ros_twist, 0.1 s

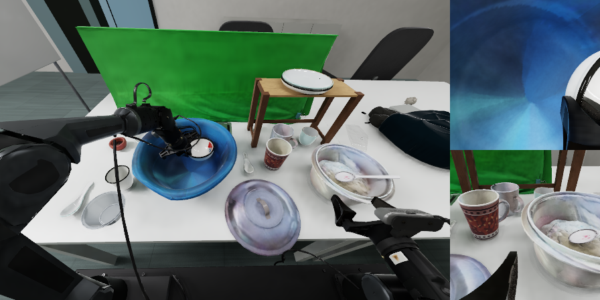R 178 -315 152, 96 -7 -27, -6 -100 2, 100. L 398 170 92, 30 -18 -94, 49 -82 31, 7. Camera 6 43 527, 68 -3 -73, -1 -100 3

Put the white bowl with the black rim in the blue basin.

right_twist: {linear: {x: 0.000, y: 0.000, z: 0.000}, angular: {x: 0.00, y: 0.00, z: 0.00}}
right_gripper: {position: 0.100}
left_twist: {linear: {x: -0.003, y: 0.001, z: -0.069}, angular: {x: 0.00, y: 0.00, z: 0.00}}
left_gripper: {position: 0.000}
